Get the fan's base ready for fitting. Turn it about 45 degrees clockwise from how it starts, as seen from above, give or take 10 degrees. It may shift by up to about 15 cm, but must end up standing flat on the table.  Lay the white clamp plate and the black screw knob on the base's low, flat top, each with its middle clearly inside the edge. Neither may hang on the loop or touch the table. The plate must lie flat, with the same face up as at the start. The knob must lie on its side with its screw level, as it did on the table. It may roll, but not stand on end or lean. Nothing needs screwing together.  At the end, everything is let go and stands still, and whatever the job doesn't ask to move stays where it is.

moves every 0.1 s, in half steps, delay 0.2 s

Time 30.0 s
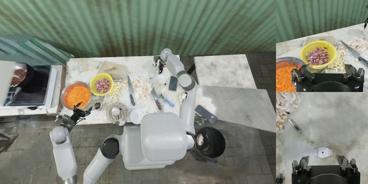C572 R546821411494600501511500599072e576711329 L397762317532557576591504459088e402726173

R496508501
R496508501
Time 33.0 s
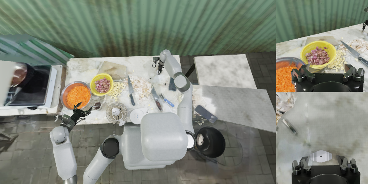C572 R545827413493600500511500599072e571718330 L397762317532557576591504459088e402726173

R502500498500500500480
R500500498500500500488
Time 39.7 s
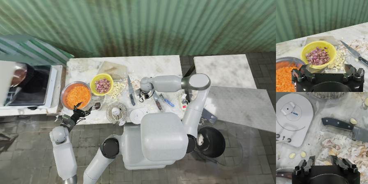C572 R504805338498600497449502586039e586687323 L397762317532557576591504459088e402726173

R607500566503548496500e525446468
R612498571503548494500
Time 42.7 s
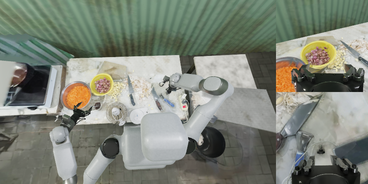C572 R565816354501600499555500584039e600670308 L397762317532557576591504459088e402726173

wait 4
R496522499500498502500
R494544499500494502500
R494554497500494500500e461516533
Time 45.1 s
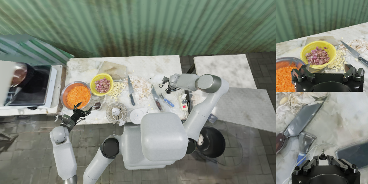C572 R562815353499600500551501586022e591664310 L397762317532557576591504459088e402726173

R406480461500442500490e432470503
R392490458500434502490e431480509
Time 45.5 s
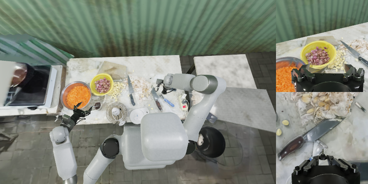C572 R547806348500600501520499598022e579655308 L397762317532557576591504459088e402726173

R378500447498432500490e457514520
R382500448498432500490e471526525
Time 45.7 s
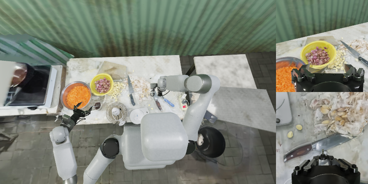C572 R535806343500600501495499600022e573654309 L397762317532557576591504459088e402726173

R387500451498434502490
R397500451498434502490
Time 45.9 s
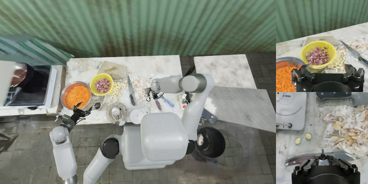C572 R523806338501600501470500596022e567655311 L397762317532557576591504459088e402726173

R409500454500436500490e467526522
R415500455500438500490e480536527
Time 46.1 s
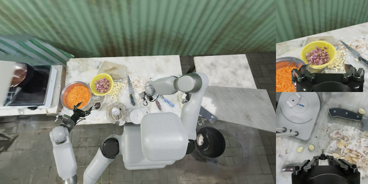C572 R512806333500600500448500585022e562657313 L397762317532557576591504459088e402726173

R410500431498444502490
R409500413500448502490
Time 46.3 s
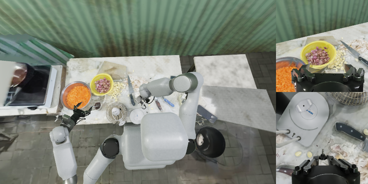C572 R505806329501600501433500574022e559658314 L397762317532557576591504459088e402726173

R434512412500450500490e487560536
R458526422498454500490e505580546
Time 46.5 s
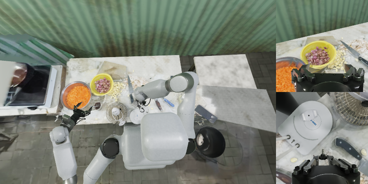C572 R494806321501600501417500555022e554662317 L397762317532557576591504459088e402726173

R476550448496476501490
R485570471498494502490
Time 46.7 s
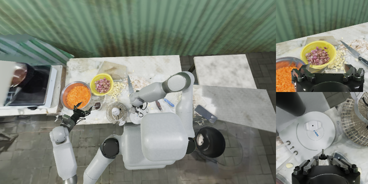C572 R488808312501600502408500539022e552668320 L397762317532557576591504459088e402726173

R496566491e508590534
R500554492e513578525
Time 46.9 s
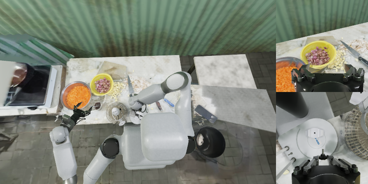C572 R486814308500600501405500533022e552676324 L397762317532557576591504459088e402726173

R496526499
R496508499
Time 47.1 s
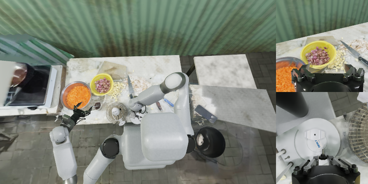C572 R486820307501600501405500532022e552685327 L397762317532557576591504459088e402726173

R496500501
hold
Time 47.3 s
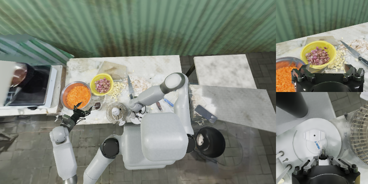C572 R486822307501600500405500532021e553688328 L397762317532557576591504459088e402726173

hold
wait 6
R500500500500500500515
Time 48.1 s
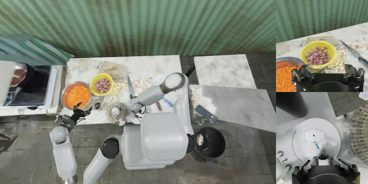C572 R486822307500600500405500533021e553688328 L397762317532557576591504459088e402726173

R500500500500500500515
R500500500500500500512
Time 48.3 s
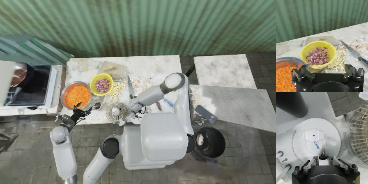C572 R486822307500600500405500533022e553688328 L397762317532557576591504459088e402726173

hold
hold
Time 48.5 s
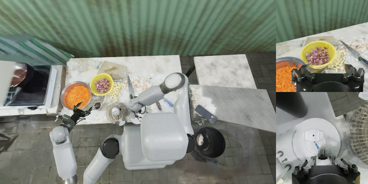C572 R486822307500600500405500533034e553688328 L397762317532557576591504459088e402726173

hold
hold
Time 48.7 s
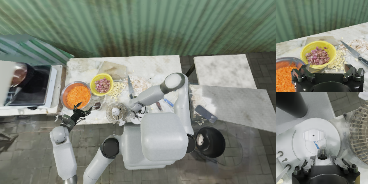C572 R486822307500600500405500533035e553688328 L397762317532557576591504459088e402726173

R502478500
R502456500
R503428505e544476494
R505414507e554474492
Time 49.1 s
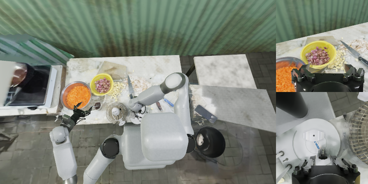C572 R486821307501600500405500533035e553688328 L397762317532557576591504459088e402726173

R517416530
R531424549
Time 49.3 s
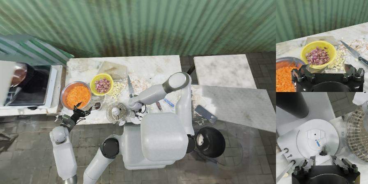C572 R486812307501600500405501533035e559684327 L397762317532557576591504459088e402726173

R544440568
R545454572e575490482
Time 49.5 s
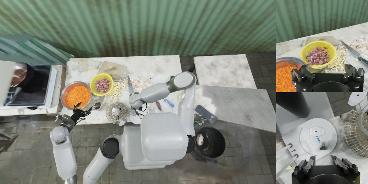C572 R488804310500600500405500532035e565680325 L397762317532557576591504459088e402726173

R539470563e561506490
R524478542
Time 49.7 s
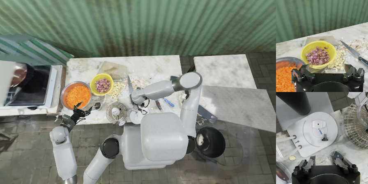C572 R493798317500600500405500532035e572677323 L397762317532557576591504459088e402726173

R513488519
R506494511
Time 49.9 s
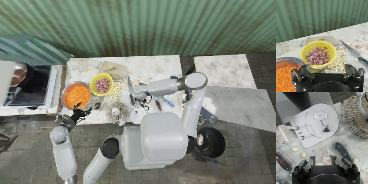C572 R496796323500600500405500532035e577677322 L397762317532557576591504459088e402726173

hold
hold
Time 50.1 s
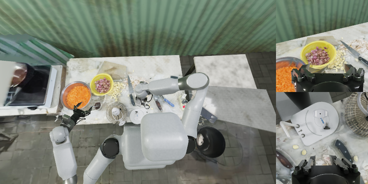C572 R497795324500600500405500533035e579677322 L397762317532557576591504459088e402726173

hold
hold
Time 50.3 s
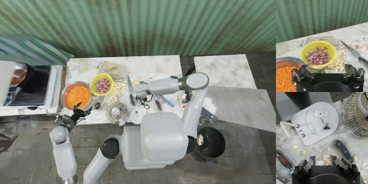C572 R497795324500600500405500533035e579677322 L397762317532557576591504459088e402726173

hold
hold
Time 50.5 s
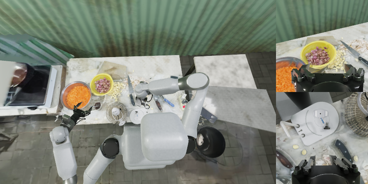C572 R497795324500600500405500533035e579677322 L397762317532557576591504459088e402726173

hold
hold
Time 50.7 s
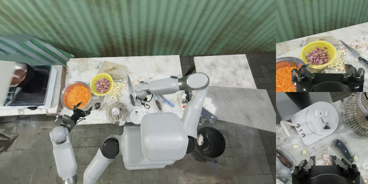C572 R497795324500600500405500533035e579677322 L397762317532557576591504459088e402726173

hold
hold
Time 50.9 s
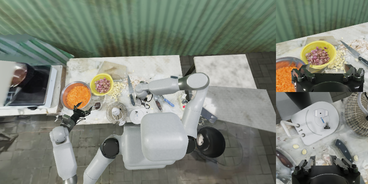C572 R498795325500600500405500533035e579677322 L397762317532557576591504459088e402726173

hold
hold
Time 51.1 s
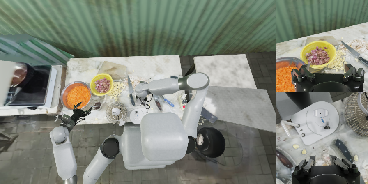C572 R498795325500600500405500533035e579677322 L397762317532557576591504459088e402726173

hold
hold
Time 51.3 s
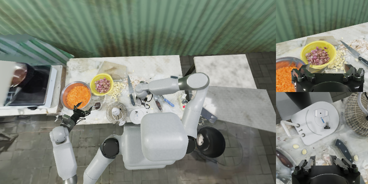C572 R498795325500600500405500533035e579677322 L397762317532557576591504459088e402726173

done
